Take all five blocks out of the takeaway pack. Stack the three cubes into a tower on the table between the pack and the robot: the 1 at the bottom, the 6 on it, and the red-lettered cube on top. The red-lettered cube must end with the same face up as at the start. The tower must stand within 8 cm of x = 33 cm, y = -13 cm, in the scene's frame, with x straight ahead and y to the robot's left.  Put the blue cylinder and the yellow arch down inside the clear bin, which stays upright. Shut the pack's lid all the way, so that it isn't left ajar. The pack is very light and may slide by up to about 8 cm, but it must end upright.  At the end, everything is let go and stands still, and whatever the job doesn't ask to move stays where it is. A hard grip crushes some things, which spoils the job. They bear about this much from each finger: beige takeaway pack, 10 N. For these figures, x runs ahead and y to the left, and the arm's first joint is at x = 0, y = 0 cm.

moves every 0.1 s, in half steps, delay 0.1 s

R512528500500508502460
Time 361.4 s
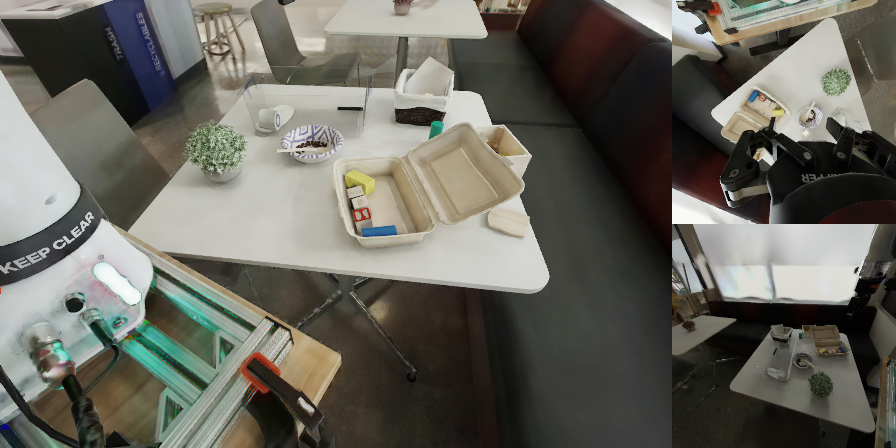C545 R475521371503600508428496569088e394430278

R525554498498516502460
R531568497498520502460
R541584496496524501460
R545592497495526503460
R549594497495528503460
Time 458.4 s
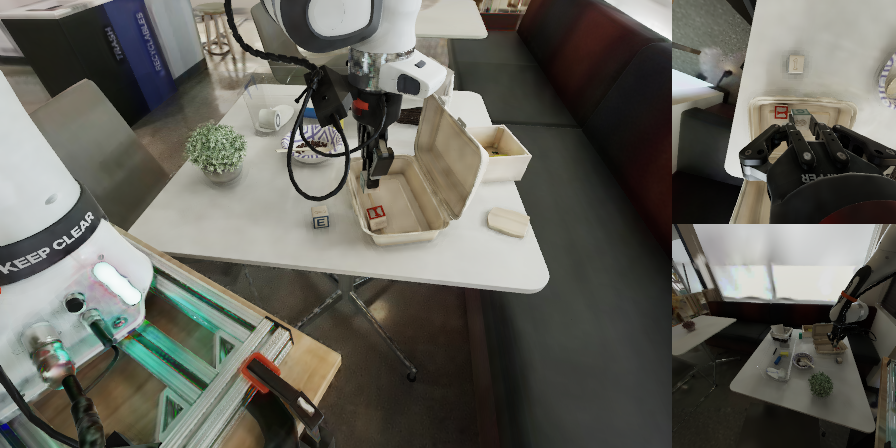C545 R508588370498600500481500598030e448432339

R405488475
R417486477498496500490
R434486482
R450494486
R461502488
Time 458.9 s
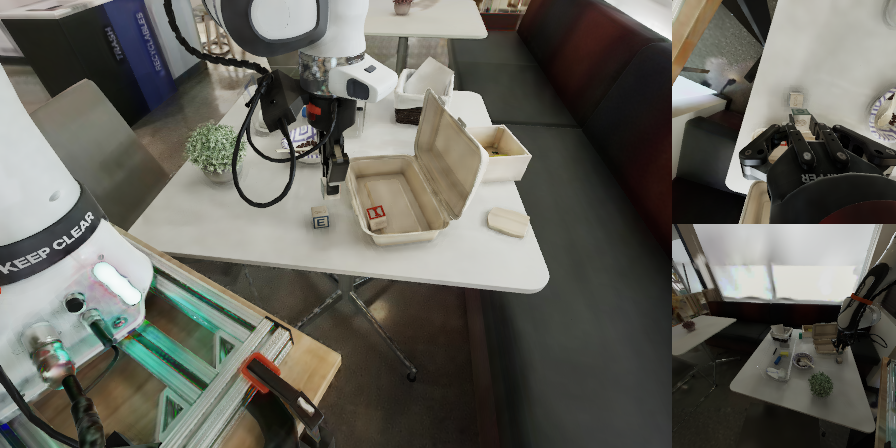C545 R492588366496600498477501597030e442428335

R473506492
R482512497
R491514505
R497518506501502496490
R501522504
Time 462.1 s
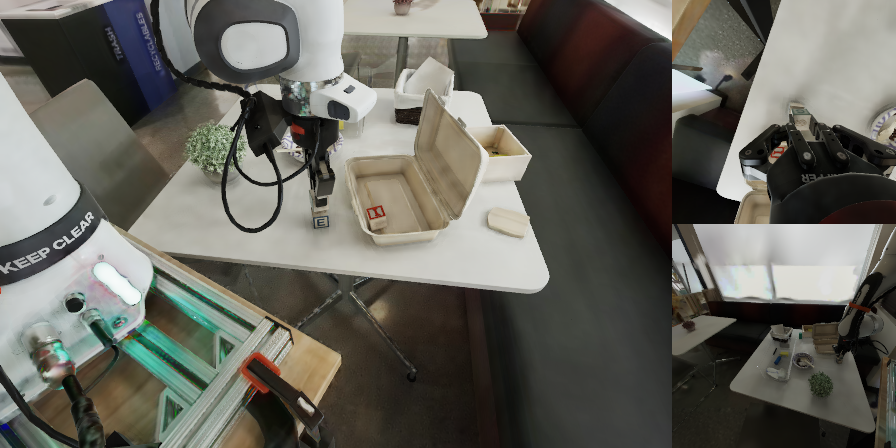C545 R487595365499600500471500596030e445430339

R502520498
R502518500
R502512500
R504508501
R504506501
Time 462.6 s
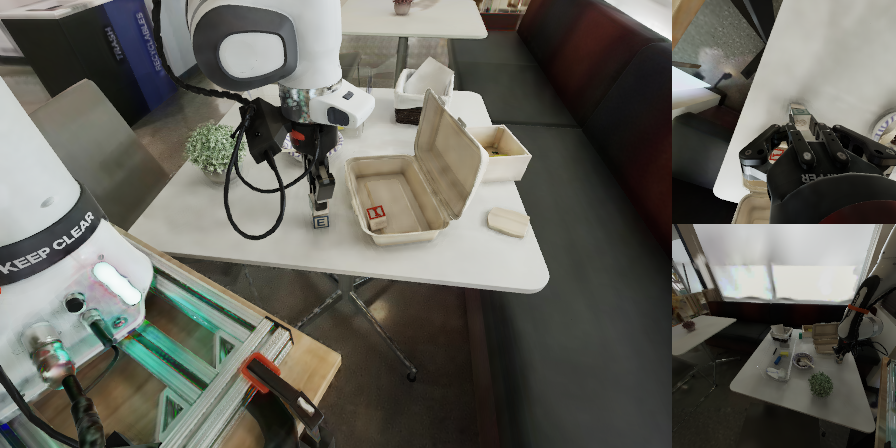C545 R487597365499600500470500595030e447431340

R504506501
R504506501
R502506500
hold
hold
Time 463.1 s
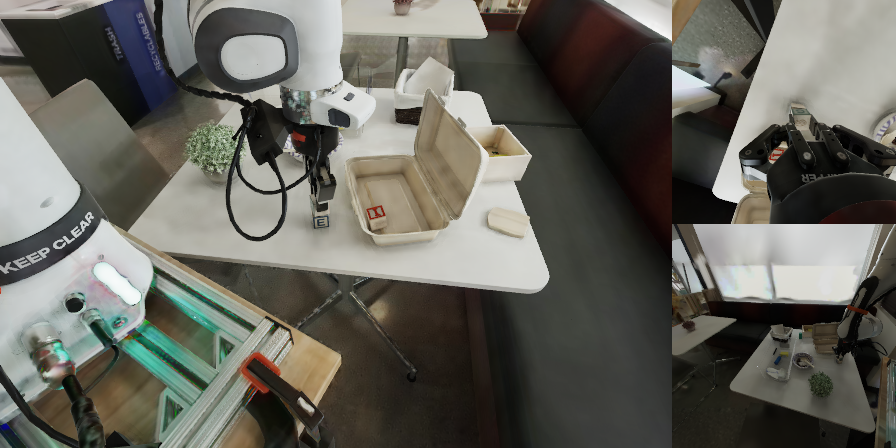C545 R487597365500600500469500595030e448432340

hold
hold
R500502500500500500535
R500502500500500500535
R500502500500500500535
R500500500500500500526
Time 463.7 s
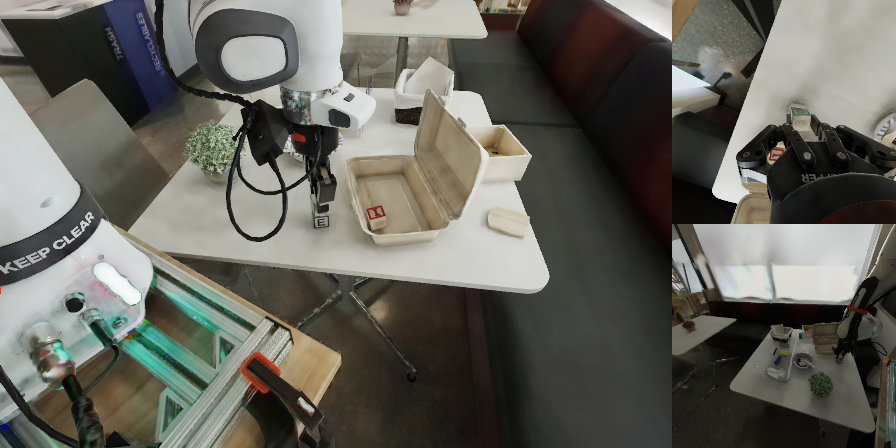C545 R487598365500600500469500595043e448432341

R500496502500500500517
R502494502500500500508
R500494502
R500496500
R498496500
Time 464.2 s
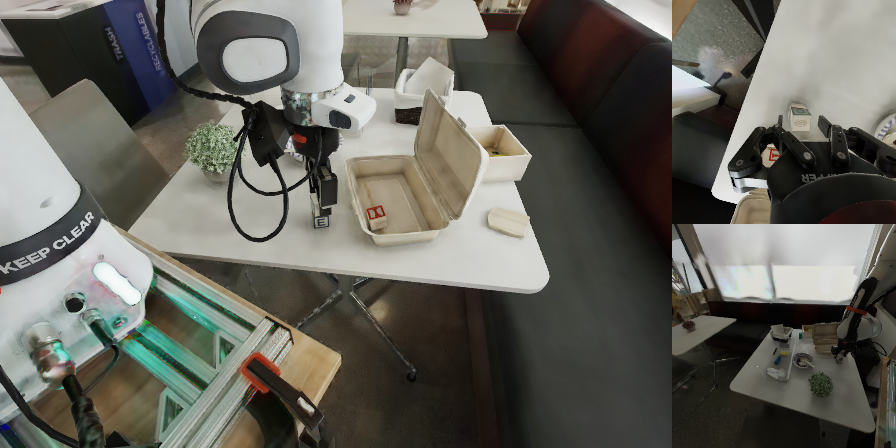C545 R488598365500600500469500595065e448432341

R498496500
R498496500
R498496500
R498496500
R493458495
R487420490
R489410490
R485414492
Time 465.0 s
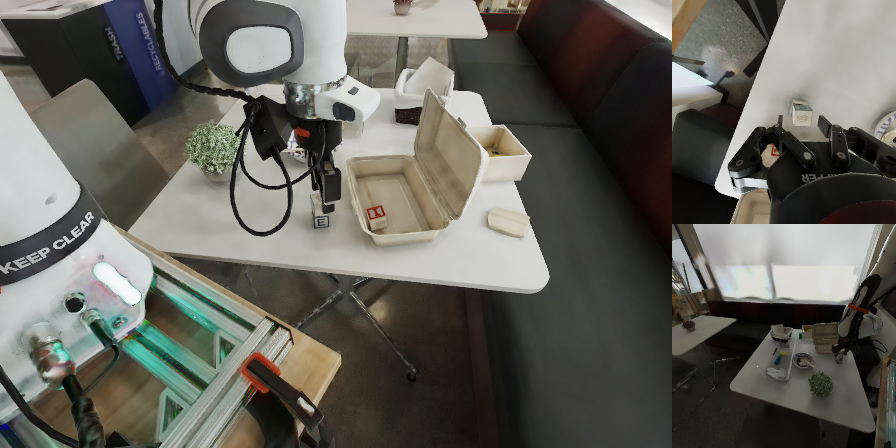C545 R489594365500600498468502595065e445430339

R507444491505508497486
R532474487501514492486
R559500483500518488488
R575518485498520488500
R586526491498520486500
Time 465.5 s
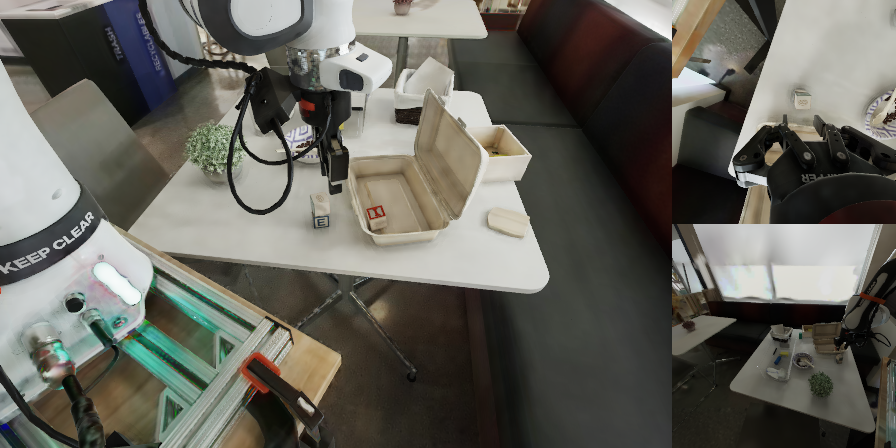C545 R494584364504600501473500596051e439425331

R574530493496516487500
R566538492496514489500
R554542494497512491500
R549542495497510493500
R543540497499508496500
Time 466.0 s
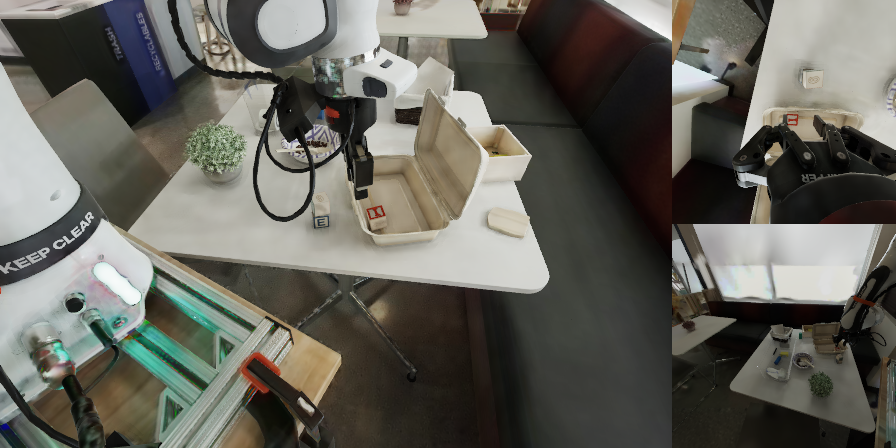C545 R505587362510600499481502598051e444429336

R536538500499506496500
R528530500499504496500
R522530501
R518530503
R516532502
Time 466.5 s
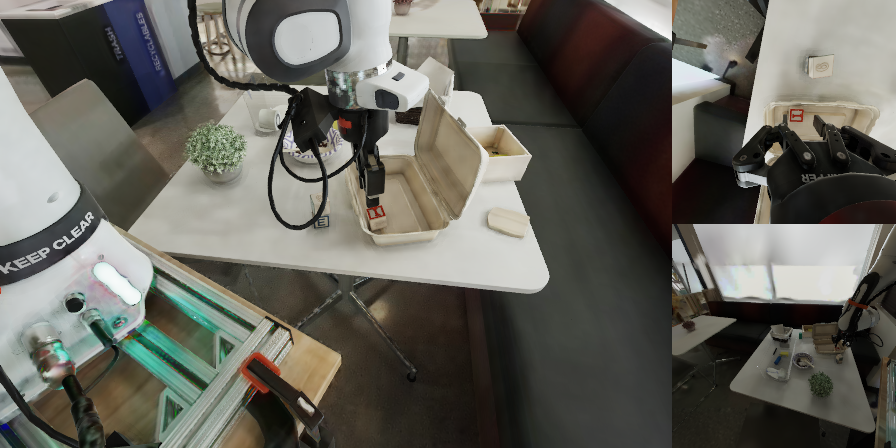C545 R510591362511599498484504599051e448432340

R516532500
R516530498
R512526500
R510520500
R508516501
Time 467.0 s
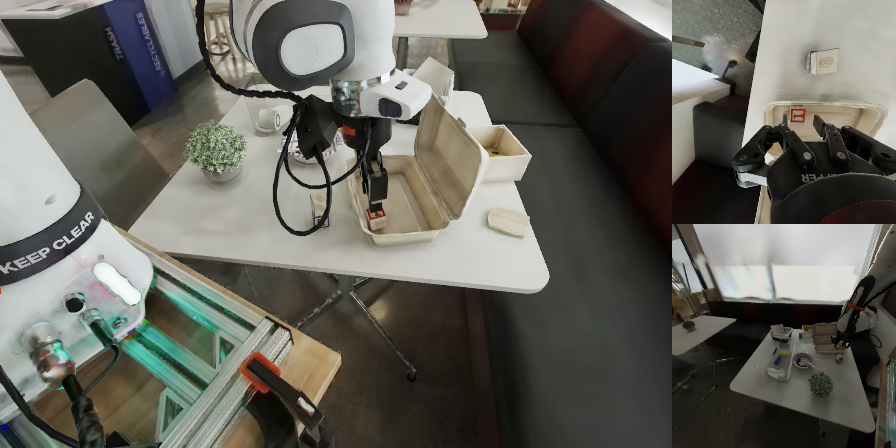C545 R511593362511599498484504599051e451434342

R508514501
R508514501
R506514501
R504510501
R502506500
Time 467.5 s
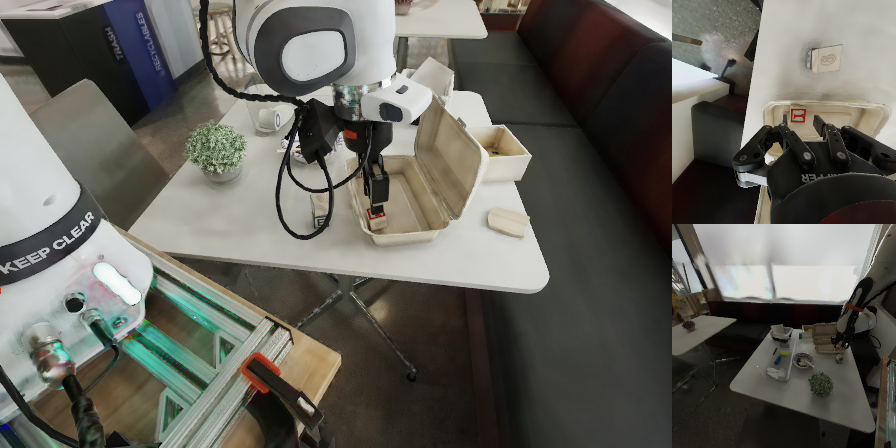C545 R512595362512599498484504599051e452435342

hold
hold
hold
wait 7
R502508500502500498500
R504518501505500497500
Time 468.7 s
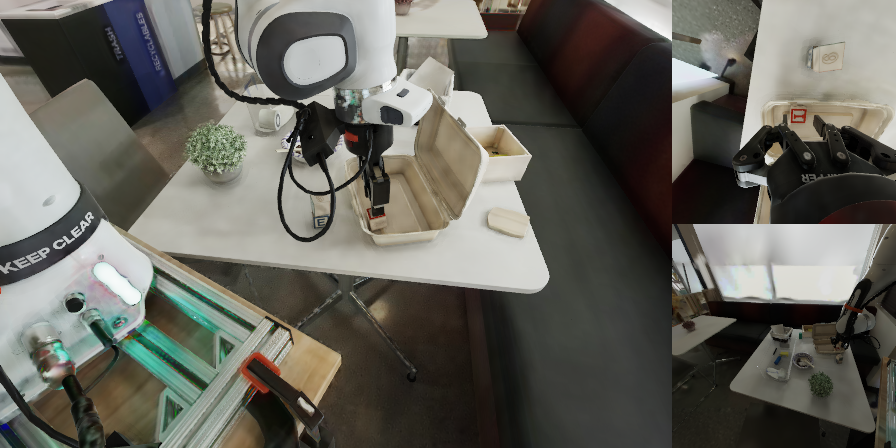C545 R513596362512599498484504599051e453436343

R504520501
R503528494503500494500
R501530494503500494500
R499532496503500494500
R495532495
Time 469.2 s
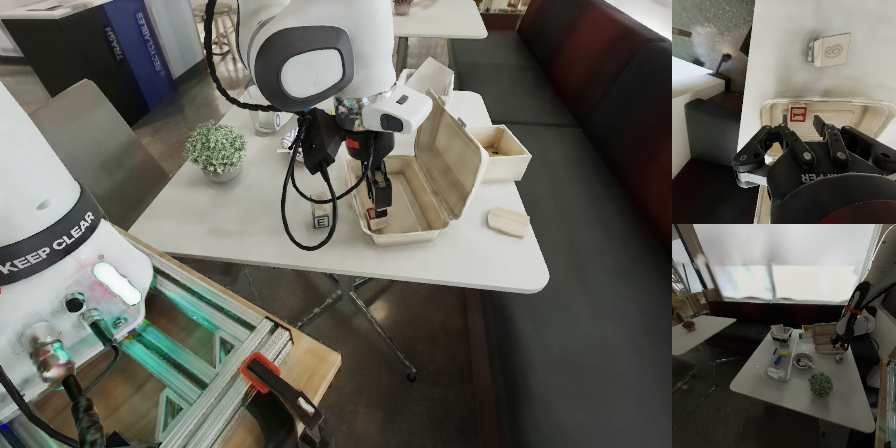C545 R514598363516599501484501599051e457438342

R495530495501500494500
R496528497501500494500
R496526497
R494522497
R494516497
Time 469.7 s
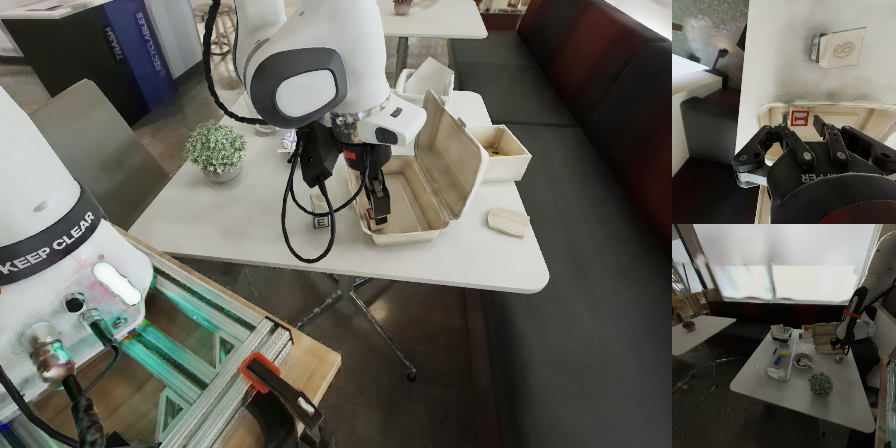C545 R514601362519598502484501599051e461441343

R496512497
R496508499
R496508499
R496508499
R496508499
R496508499
R498504500
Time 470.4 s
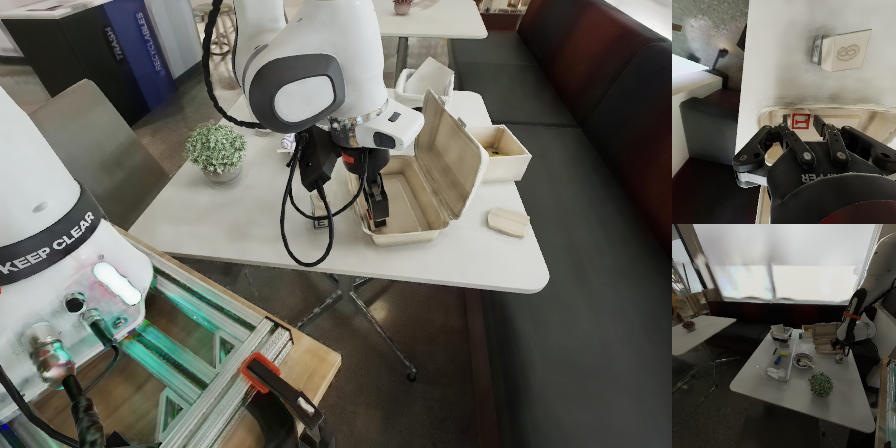C545 R514603362519598502484501599051e462442344

hold
hold
hold
hold
R502498502502502498460
R502498502502502498460
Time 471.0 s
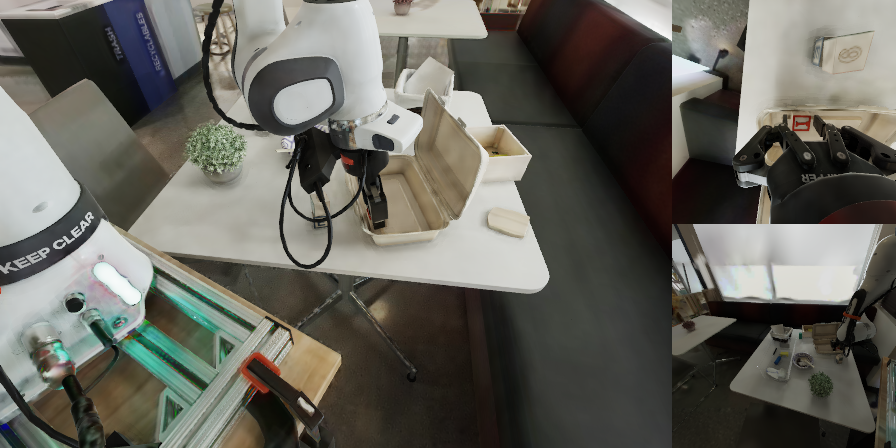C545 R514603362519598502484501599049e462442344

R500500500500500500460
R498500498500500500462
R498500498500500500471
R498500498500500500471
R498500498500500500471
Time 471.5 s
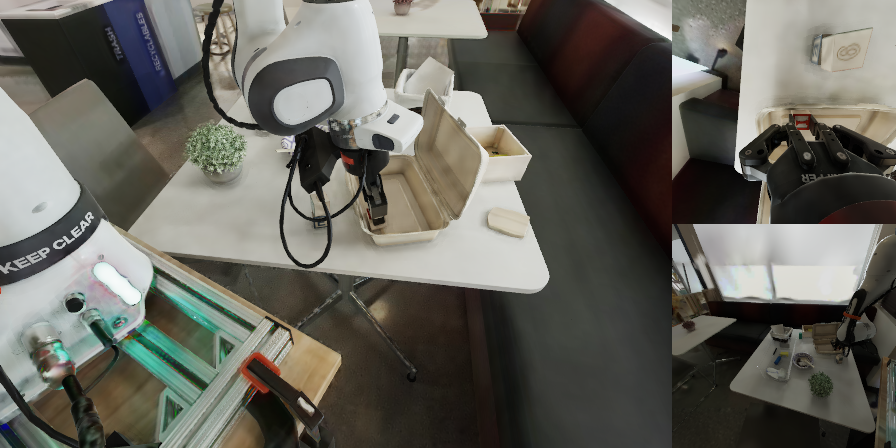C545 R514603362520598503485500599030e461441344

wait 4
R498462500
R498424500
R494394499
R488376502
R464388509501496508490
R442408511500494512490
R413438513499490520490
